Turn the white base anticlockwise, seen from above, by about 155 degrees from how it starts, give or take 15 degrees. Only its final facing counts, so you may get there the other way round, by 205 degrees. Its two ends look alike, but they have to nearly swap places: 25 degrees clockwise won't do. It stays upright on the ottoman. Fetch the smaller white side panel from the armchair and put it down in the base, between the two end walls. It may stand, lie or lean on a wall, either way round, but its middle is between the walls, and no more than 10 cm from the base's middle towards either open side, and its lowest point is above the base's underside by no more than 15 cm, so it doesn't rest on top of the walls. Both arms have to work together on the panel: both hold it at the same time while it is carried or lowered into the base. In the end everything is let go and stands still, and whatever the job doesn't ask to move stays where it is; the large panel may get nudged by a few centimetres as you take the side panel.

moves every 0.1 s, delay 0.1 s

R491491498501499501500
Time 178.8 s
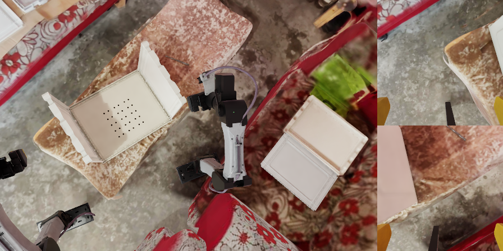C575 R561738320483589542592500538094 L396737258484588545593499536094

R483481496502499503500
R472473494505498504500
R466467494507499505500
R464467492507500506500
R476475496505503505500
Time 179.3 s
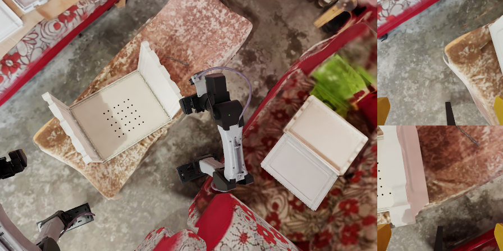C575 R548731316476587542589503546094 L396737258484588545593499536094

R476481495504503504500
R471484493504502503500
R463483490505501503500
R475484494505503503500
R476486494505504503500
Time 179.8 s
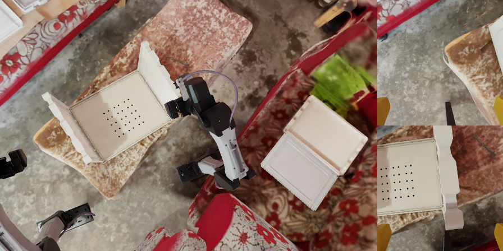C575 R536729312473586542587503549094 L396737258484588545593499536094

R472486493505503504500
R463486489505501504500
R474487495505503504500
R474487495506504505500
R471485492506503506500
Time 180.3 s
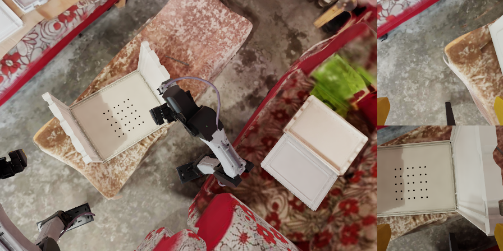C575 R524729306472586543585502552094 L396737258484588545593499536094

R462484488507501507500
R473485494506503506500
R473486494505504506500
R470484492506504507500
R462485487506502508500
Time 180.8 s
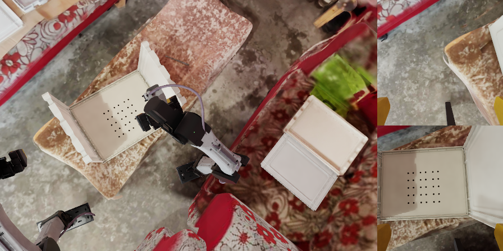C575 R511727300468583545583502555094 L396737258484588545593499536094

R473486492505503507500
R473486492505503507500
R469485490506503508500
R462486485506502509500
R472487492505503508500
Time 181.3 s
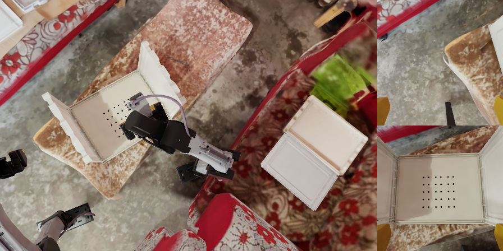C575 R498727293464581547581503558094 L396737258484588545593499536094

R472488492505503507500
R468486490506503508500
R461488484506502509500
R471490490505503507500
R472491491505503507500
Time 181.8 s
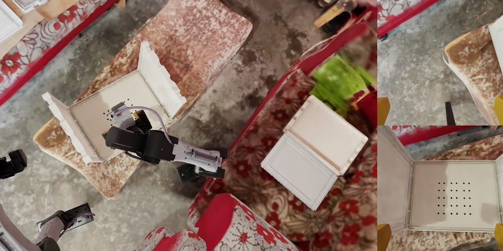C575 R485728286461578549580503560094 L396737258484588545593499536094

R469489489506503508500
R462491484507502509500
R471492489505502507500
R473495489505503507500
R471494488506503508500
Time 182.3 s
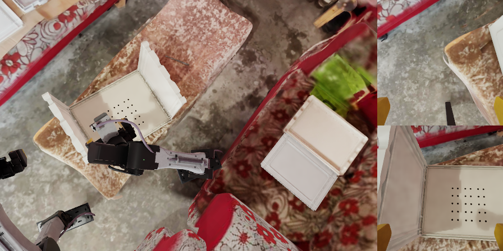C575 R473730280458574552579502561094 L396737258484588545593499536094

R464496482507502508500
R473497488505502506500
R474502490505503506500
R472503490505503506500
R470505486506503506500
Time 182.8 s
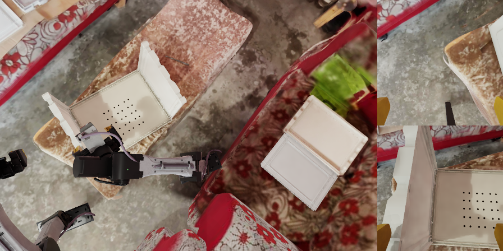C575 R462734273456570555578501562094 L396737258484588545593499536094

R475505488505503505500
R481507495503504504500
R486503500502505505500
R487502502502505506500
R488502502502504505500
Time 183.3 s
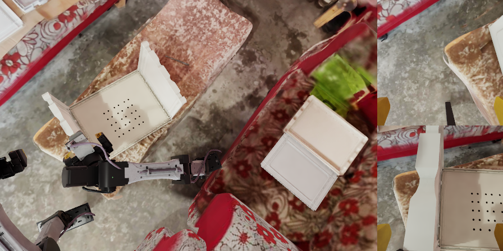C575 R455742270457570558579498561094 L396737258484588545593499536094

R490504501502503503500
R492507501502503502500
R491507500502503502500
R493507500502503501500
R493508500502503501500
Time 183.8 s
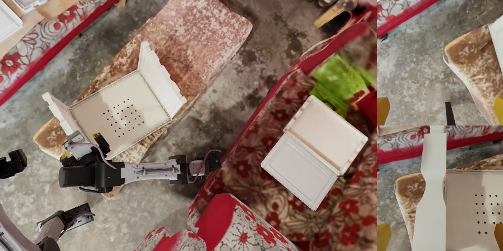C575 R453744270458569559580498560094 L396737258484588545593499536094

R492508500502503501500
R494504500502503502500
R494502500502502502500
R495499500501502503500
R496498499501502503500
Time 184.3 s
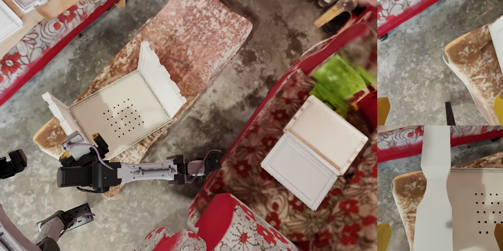C575 R452747270459570559581497559094 L396737258484588545593499536094

R496498499502502503500
R496498500502502503500
R496499500502501502500
R496499499
R497499500
R497499500
R497499499
R497499500
R497499500
R497499500
R497498500
R496498500
R496498499
R497498499
R497498500502501502500
R497498500
R497498500
R497498500
R497498500
R497498500
R497498500
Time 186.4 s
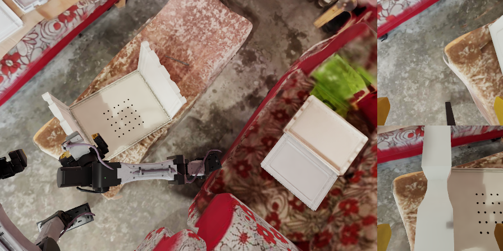C575 R452747270459569559581498559094 L396737258484588545593499536094

R497499500
hold
hold
hold
R498501499
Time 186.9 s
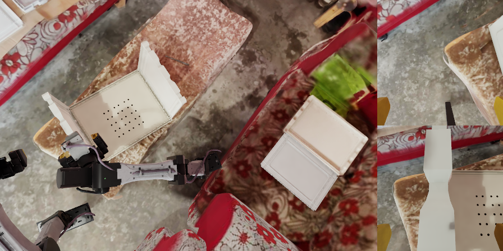C575 R452746270459568561581497559094 L396737258484588545593499536094

hold
hold
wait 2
R499500500499501501460 L500499502501501500500
R499500500499501501460 L501498504502502500500
R499500500499501501460 L502496510504505499500
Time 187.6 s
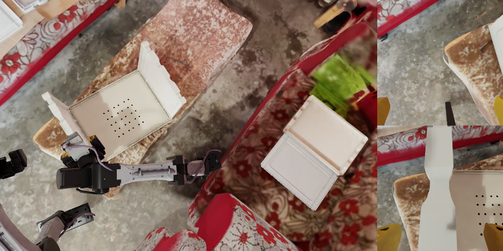C575 R452746270459568561581497558055 L396737258484588545593499536094

R499499501499500501460 L502494516506507499500
R499499501500500501460 L503492522507511498500
R500498501500500500475 L504489526508513498500
R501499501500500500488 L505485528510515499500
R501499501500500500488 L506483529511515500500
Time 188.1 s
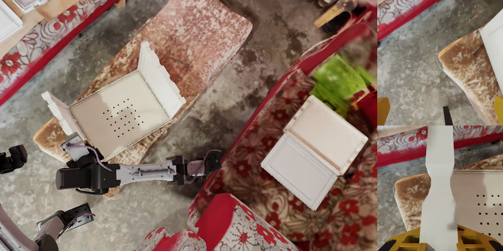C575 R451746270458568561581498558014 L396736265491586551596494526094

R501499501499500500488 L508483529511516500500
L508484529510516499500
R504496498501496499490 L509484529510516499500
R508493495502491498490 L510484530511517499500
R515488490504484497490 L511483530512517500500
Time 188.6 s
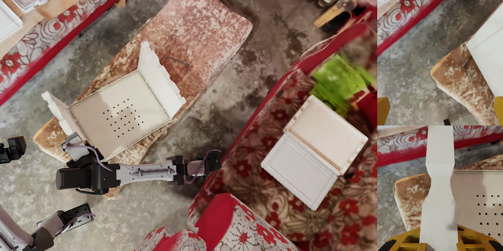C575 R452746269456567560579497561014 L397733275502580560599490509094

R520483486505479496490 L511482529512517500500
R524483482505475495490 L511481527513516499500
R527482479504472496490 L511481526513516499500
R529482476504469497490 L511480524513516499500
R529482474503467497490 L510479523514516499500
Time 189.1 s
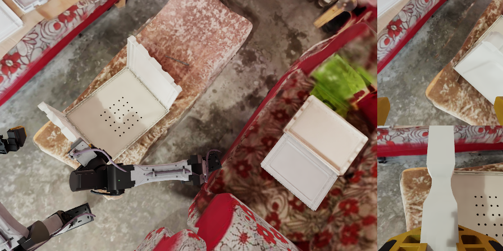C575 R458746265446567551566495575013 L399729284512573567599488494094

R530482470503465497490 L509479523514515499500
R530482468503464498490 L508480521514515499500
R531482467504463499490 L507480521514515499500
R532482466504463500490 L507481520514515500500
R532481467504463501490 L508482521514515500500
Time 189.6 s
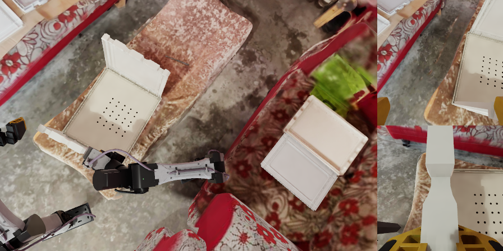C575 R468746257435569532540495592013 L401725292525563574597489477094

R532481469504462501490 L508484520514515499500
R532481472504462502490 L509486521513516499500
R533481476503462503490 L510488521512517499500
R534481482503463504490 L511490523512517499500
R536481485503463505490 L513492523512517500500
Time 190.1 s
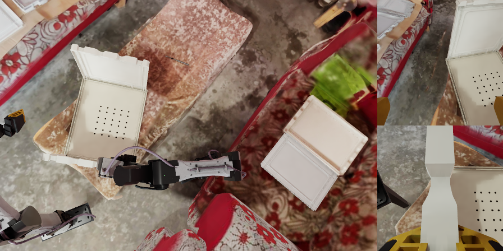C575 R479746252430571508507496600013 L402723300538554576592490461094

R539481490502462506490 L516495524511517500500
R541480493502461507490 L519497525511518499500
R543481496501460507490 L521500526511518499500
R543481497500459508490 L521503526510518499500
R531482489499464509490 L517500518509514499500
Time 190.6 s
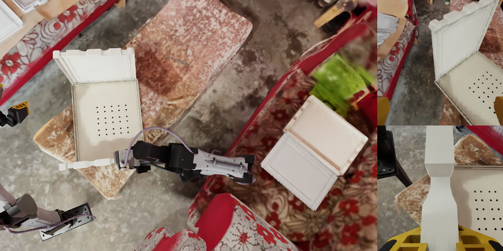C575 R494745261433573490480496598013 L406727310552547572583492445094

R528482488498463510490 L518502518509513499500
R530481491497462510490 L520504519509514499500
R523479489497466511490 L519505516507512498500
R519484491494466511490 L520511519506513498500
R519490495491465509490 L521512520507513498500
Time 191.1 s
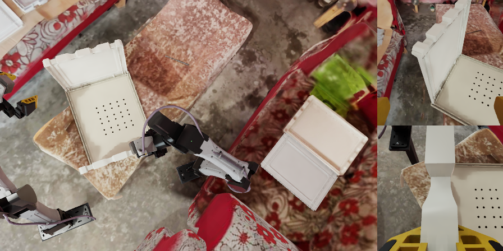C575 R505745269439575474457496590013 L411731317561542567576494435094

R517493498490466509490 L525517523507514498500
R511496496489470509490 L526519522506513498500
R504494489490477510490 L520511514505510498500
R501492483492483510490 L517510510505508498500
R499491482492490509490 L516510509505507498500
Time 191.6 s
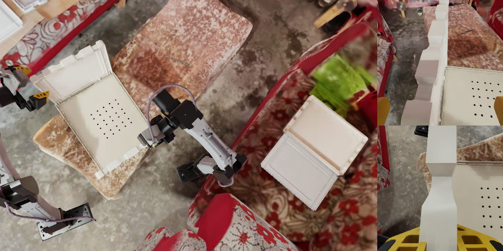C575 R511746274450574456434500575015 L418738324569539562568497426094

R498491483491493508490 L517515508502506497500
R497491484491494507490 L517515506501506497500
R497491484491494507490 L514514505500505497500
R497491484491495507490 L511512503500504497500
R497491484491495507490 L510512503499503497500
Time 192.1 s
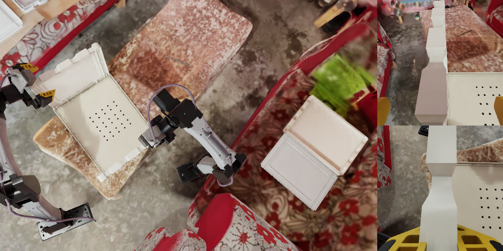C575 R511746274450574455433500574014 L422742327571537560565500424094

R497491484491495507490 L511512502499503497500
R497491484491495507490 L511510502499503497500
R497491484491495507490 L511510502499503497500
R497491484491495507490 L509505501499503497500
R497491484492495506490 L508504500499502497500
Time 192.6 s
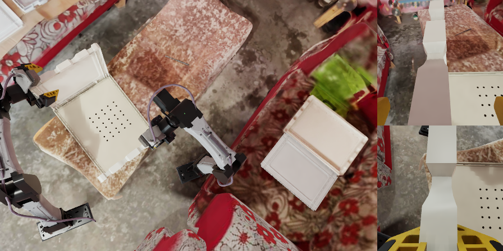C575 R511746274450574455433500574014 L423746328572537559564500423094

R497491484492496506490 L508504500499502497500
R497491485492496506490 L508504499499502497500
R497491485492496506490 L508504499499502498500
R496491485492496506490 L509504499498502498500
R496491485492496506490 L509503499499502499500
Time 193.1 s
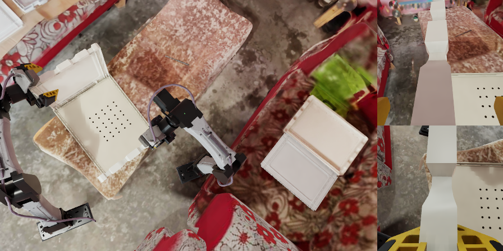C575 R511746274450574454433500574014 L423746328572536560564499423094

R497491485492496506490 L509503499499502499500
R497491485492496506490 L509503499499502499500
R496491485492496506490 L509503499499502499500
R496491485492496506490 L509503499499502499500
R496491485492496506490 L508503499499502499500
R497491485492496506540 L501503495499501499460
R497491485492496506540 L493503492499500499460
R496484493496501510540 L487503489499500499460
R499479504501507510540 L482502487499499499460
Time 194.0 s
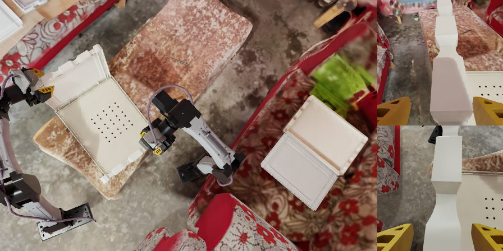C575 R511745270450568447429503570059 L422748327572537559564496424044

R506471512503515511535 L485496491503500500460
R512462518505522512516 L489494494504500500475
R518460520505527511500 L490494496504500501487
R520462520503529509500 L491494496504500501487
R521467521501530507500 L491494497504500501487
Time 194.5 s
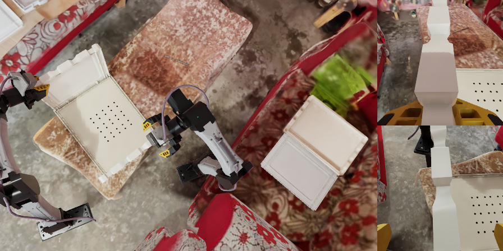C575 R516736275433564461446494584094 L421748325572537558564494424013

R522471521500530505500 L491494496504500501490
R523474520499531504500 L490492494504497500490
R524476519499531504500 L489490492503494499490
R526479518498531503500 L487486489502491498490
R526482517498531503500 L488482486501488497490
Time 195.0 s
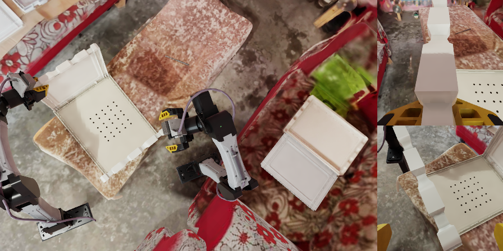C575 R525729282422561487479495598094 L420748324570536562567494426013

R526486516497530502500 L487479484500486496490
R527488515497530502500 L488477482499485495490
R528492515497531501500 L488477481499484496490
R529495514496531500500 L488477479499482496490
R529496514496531500500 L488477478499481496490
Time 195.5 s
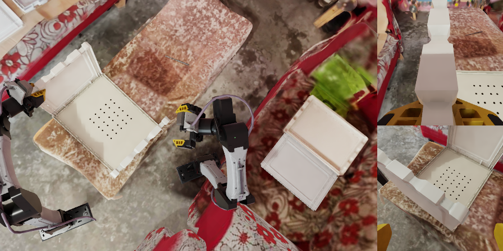C575 R535726288420559512514500599094 L418748319561535572578494437013

R530497514496531500500 L487477478499480496490
R531499514496531500500 L486477477499480496490
R531500513496531500500 L485477476500480496490
R532502512496531500500 L485478474500479496490
R533502511496532500500 L485479474501479496490
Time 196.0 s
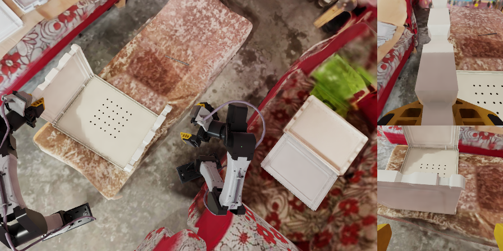C575 R546727293428561534547506588094 L416748310546536581588494453013

R534503511496532499500 L487479474501478496490
R534503511496531499500 L487479474501478496490
R536504511497532499500 L491479477502478496490
R538504511497532499500 L495480481502478496490
R540505510497532498500 L500480486503478496490
